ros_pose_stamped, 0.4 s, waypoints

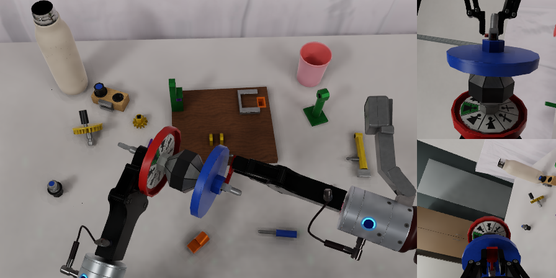R 440 -16 249, 46 89 -6, 27 -20 -94, 15. L 466 112 230, 87 -37 33, 28 -19 -94, 20. Camera 172 42 774, 51 -3 -86, -6 -100 0
right_pose: {position: {x: 0.4402, y: -0.0162, z: 0.2486}, orientation: {x: -0.725, y: 0.051, z: -0.273, w: 0.630}}
right_gripper: {position: 0.0151}
left_pose: {position: {x: 0.4661, y: 0.1124, z: 0.2301}, orientation: {x: -0.336, y: 0.472, z: -0.695, w: 0.426}}
left_gripper: {position: 0.0198}

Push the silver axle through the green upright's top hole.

right_pose: {position: {x: 0.4282, y: -0.0123, z: 0.2442}, orientation: {x: -0.714, y: 0.070, z: -0.299, w: 0.630}}
right_gripper: {position: 0.0000}
left_pose: {position: {x: 0.4661, y: 0.1126, z: 0.2300}, orientation: {x: -0.336, y: 0.472, z: -0.695, w: 0.426}}
left_gripper: {position: 0.0000}
